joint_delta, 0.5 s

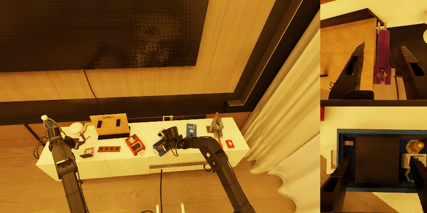R joints 35 126 -104 5 -9 -12, 492 -6 59, 49 38 -78, 60 -80 -1, 71. L joints 37 122 -109 18 -52 -142, 514 528 107, 64 -31 -71, 43 90 0, 41. Camera -51 62 965, 70 -5 -71, -6 -100 1

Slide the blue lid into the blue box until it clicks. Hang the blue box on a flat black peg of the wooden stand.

R423415649383341719471 L431338792407554521540
